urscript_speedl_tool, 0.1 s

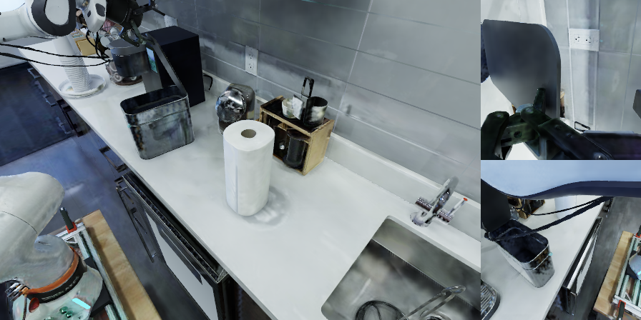R -258 254 891, 68 56 48, 47 -83 31, 88. Camera 698, 0 68 74, 100 0 0

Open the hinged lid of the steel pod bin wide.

speedl(in_tool([0.001, -0.004, 0.004, 0.00, 0.00, 0.00]), a=5)
rq_move(1)
